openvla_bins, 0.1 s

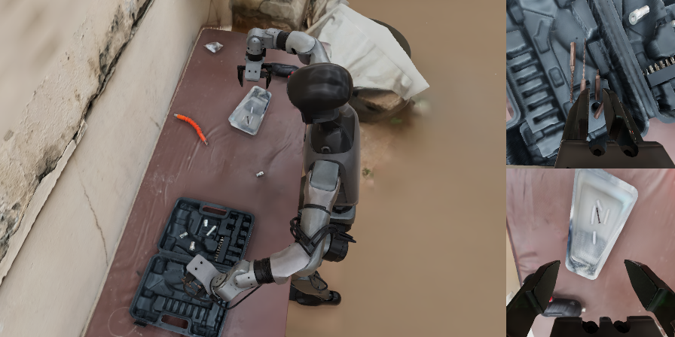R 5 -293 1403, -2 69 72, -99 -11 9, 81. L -126 315 1097, -39 20 90, 63 -65 42, 15. Camera 1119, 1 -56 -83

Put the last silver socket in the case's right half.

128 128 128 128 128 128 254 128 128 128 128 128 128 44
